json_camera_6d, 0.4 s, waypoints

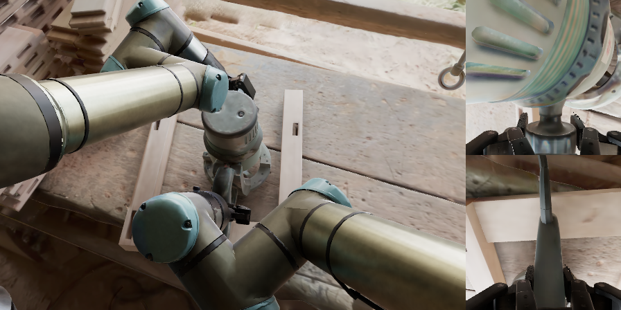R -23 106 697, 16 8 98, -98 -10 17, 35. L 28 -96 816, 62 56 54, -74 20 65, 54. Camera 768, -8 -52 -85
{"right": {"position": [-0.023, 0.106, 0.697], "rotation": [-0.109, 0.992, -0.058, -0.980, -0.098, 0.172], "gripper": 0.035}, "left": {"position": [0.028, -0.096, 0.816], "rotation": [-0.258, 0.802, -0.539, -0.737, 0.197, 0.646], "gripper": 0.054}}

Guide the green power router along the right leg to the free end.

{"right": {"position": [-0.024, 0.105, 0.698], "rotation": [-0.116, 0.992, -0.052, -0.980, -0.106, 0.169], "gripper": 0.070}, "left": {"position": [0.029, -0.097, 0.815], "rotation": [-0.257, 0.805, -0.535, -0.734, 0.197, 0.650], "gripper": 0.013}}
